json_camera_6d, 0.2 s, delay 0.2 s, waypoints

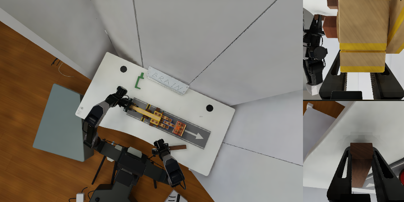R 125 380 1366, 26 7 96, -9 -99 10, 30. L -118 58 1303, 79 41 45, 41 -91 10, 31. Camera 1430, 0 -11 -99
{"right": {"position": [0.125, 0.380, 1.366], "rotation": [-0.962, 0.114, 0.246, -0.093, -0.991, 0.095], "gripper": 0.030}, "left": {"position": [-0.118, 0.058, 1.303], "rotation": [-0.448, -0.107, 0.888, 0.411, -0.906, 0.098], "gripper": 0.031}}

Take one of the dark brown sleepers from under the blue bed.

{"right": {"position": [0.124, 0.383, 1.381], "rotation": [-0.962, 0.129, 0.242, -0.107, -0.989, 0.103], "gripper": 0.000}, "left": {"position": [-0.118, 0.058, 1.303], "rotation": [-0.443, -0.104, 0.891, 0.412, -0.906, 0.099], "gripper": 0.000}}
